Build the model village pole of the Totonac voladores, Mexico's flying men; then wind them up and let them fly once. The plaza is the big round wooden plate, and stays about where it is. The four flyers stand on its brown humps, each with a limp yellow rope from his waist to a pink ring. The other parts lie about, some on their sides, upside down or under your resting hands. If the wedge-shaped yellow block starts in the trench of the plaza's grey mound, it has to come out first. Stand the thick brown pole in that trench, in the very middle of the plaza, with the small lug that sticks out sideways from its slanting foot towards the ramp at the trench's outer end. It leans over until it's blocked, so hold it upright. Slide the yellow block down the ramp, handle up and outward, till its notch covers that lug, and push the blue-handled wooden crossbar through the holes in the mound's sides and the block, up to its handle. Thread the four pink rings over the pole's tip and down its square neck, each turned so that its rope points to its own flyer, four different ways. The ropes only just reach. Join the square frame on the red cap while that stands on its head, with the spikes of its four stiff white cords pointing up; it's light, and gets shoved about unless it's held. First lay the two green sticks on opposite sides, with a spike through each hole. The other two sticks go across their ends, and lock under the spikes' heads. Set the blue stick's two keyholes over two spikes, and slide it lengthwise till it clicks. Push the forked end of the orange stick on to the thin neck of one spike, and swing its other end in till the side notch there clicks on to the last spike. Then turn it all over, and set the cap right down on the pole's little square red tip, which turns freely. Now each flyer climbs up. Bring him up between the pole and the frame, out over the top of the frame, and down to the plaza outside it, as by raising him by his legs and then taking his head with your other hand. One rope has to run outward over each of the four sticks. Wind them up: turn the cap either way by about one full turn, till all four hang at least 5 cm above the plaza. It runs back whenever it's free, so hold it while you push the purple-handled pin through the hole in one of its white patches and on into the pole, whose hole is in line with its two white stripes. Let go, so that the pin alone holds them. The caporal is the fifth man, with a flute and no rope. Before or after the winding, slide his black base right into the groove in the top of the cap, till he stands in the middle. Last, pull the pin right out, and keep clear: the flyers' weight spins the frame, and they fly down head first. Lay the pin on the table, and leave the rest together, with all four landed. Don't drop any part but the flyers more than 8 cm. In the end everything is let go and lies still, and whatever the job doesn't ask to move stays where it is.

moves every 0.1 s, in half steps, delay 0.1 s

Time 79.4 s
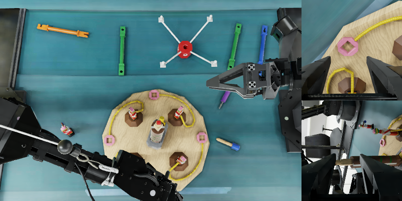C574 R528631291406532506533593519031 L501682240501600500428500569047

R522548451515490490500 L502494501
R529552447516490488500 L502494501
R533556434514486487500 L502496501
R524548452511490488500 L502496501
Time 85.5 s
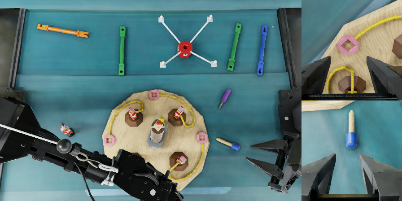C574 R567687265426560529539503592031 L502682240501600500428501569047

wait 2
R480512512
R463524523
R462528525
R470524518
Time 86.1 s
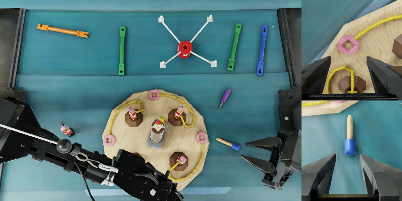C574 R563690267426560530541504591031 L502682240501600500428501569047

R481518506
R486514504
R493510501
R495508502
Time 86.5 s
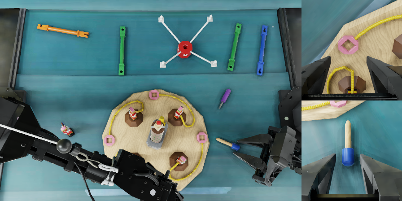C574 R559692269426560530540504592031 L502682240501600500428501569047

R497504501
hold
R501502498503500499476
R501502498503500499476
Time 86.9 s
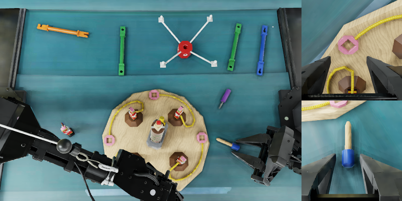C574 R559693269426560530540504592026 L502682240501600500428501569047

R502502501502500501487
R501502498502498501493
R501502498500498500493
R501500498500500500493
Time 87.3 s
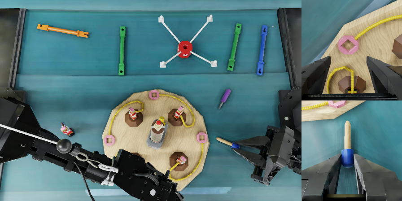C574 R559693270426559531540503592015 L502682240501600500428501569047

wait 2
R501472498
R501442498
R470442500483498507490
R441460504470498513490
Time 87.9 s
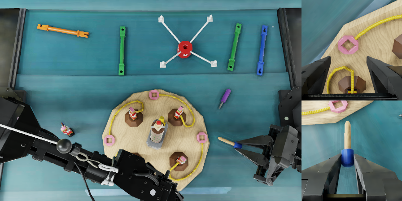C574 R558688269426560529539503592015 L502682240501600500428501569047

R422476514465496515490
R417480514464494517490
R417478510464492517490
R423478508466492516490
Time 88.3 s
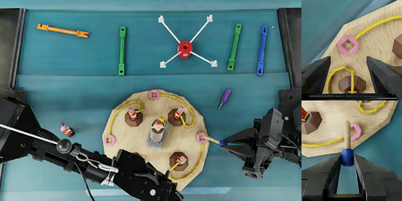C574 R546684270420559515537527589015 L502682240501600500428501569047

R445482504480492512490
R450486500483492511490
R451492498483492511490
R451494503483496511490
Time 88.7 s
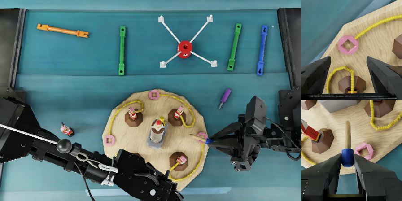C574 R537682271417555503532543585015 L502682240501600500428501569047

R457492504487496511490
R469490499493496508490
R478496499498498508490
R484502500499500506490
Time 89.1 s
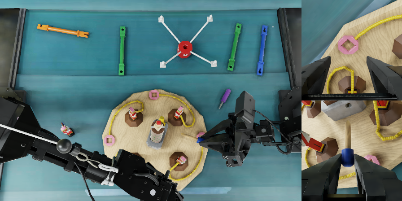C574 R532683271415553498529550582015 L502682240501600500428501569047

R484504500
R485504503
R485506503497500505490
R486504504497500505490
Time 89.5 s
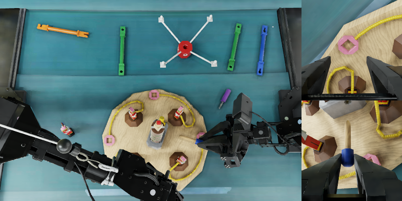C574 R531686271415552497528551582015 L502682240501600500428501569047

R486498504
R487492502
R487490502
R487488502499502506490
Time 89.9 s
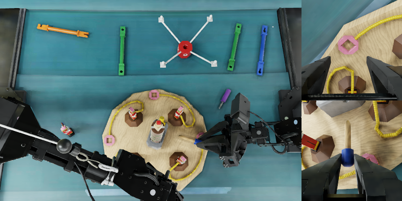C574 R531687271415552496527551581015 L502682240501600500428501569047

R489488503
R489490503
R492492502
R495494502
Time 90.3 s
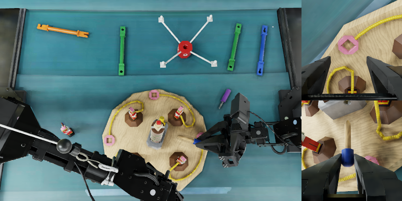C574 R530686271414551496527552581015 L502682240501600500428501569047

R496496503
hold
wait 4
R495498502
R489500503
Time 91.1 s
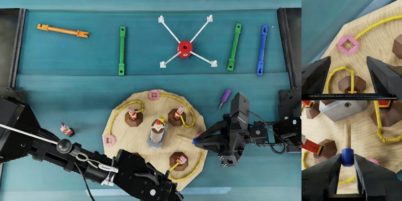C574 R529686271414550496527552581015 L502682240501600500428501569047

R485500506500502500490
R484504505
R484506505501502498490
R486506504
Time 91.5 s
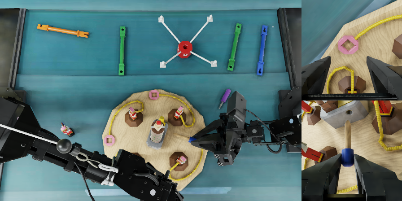C574 R526685272413549497527553580015 L502682240501600500428501569047

R492506502
R492506502503502499490
R489508503
R492506502
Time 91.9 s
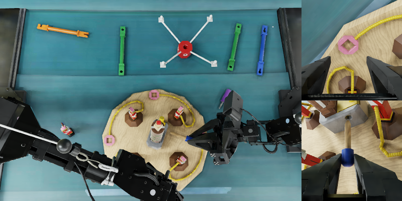C574 R524685273413549499529553580015 L502682240501600500428501569047

R495504502
R499506502
R500506500
R503506499
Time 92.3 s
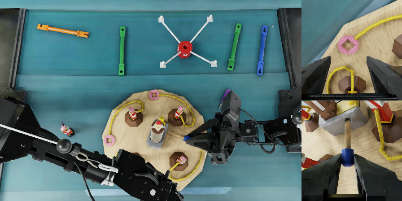C574 R523685273413549499529553580015 L502682240501600500428501569047

R500504500
hold
hold
hold
hold
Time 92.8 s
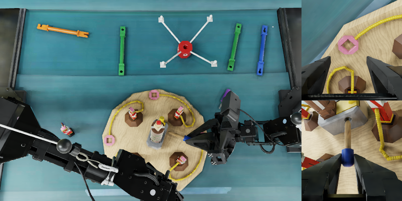C574 R523686273413549499529552580015 L502682240501600500428501569047

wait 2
R505504503
R511508501500498496490
R510508503
R512508504
R508502502
R504500500
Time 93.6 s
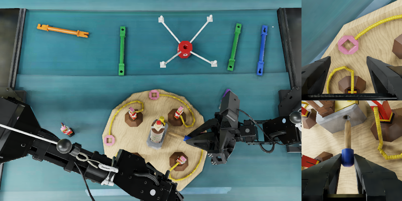C574 R523687273414550499528551581015 L502682240501600500428501569047

R498496499499500502490
R497494501
R497494501
hold
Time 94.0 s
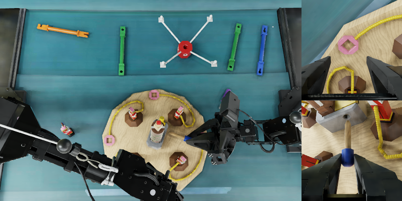C574 R524687273414550498528551581015 L502682240501600500428501569047

hold
hold
hold
hold
hold
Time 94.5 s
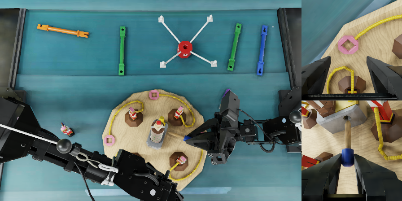C574 R523686273413550498528551581015 L502682240501600500428501569046

hold
R495498502497502501507
R490496501
R488496501
R487498502
R485500503
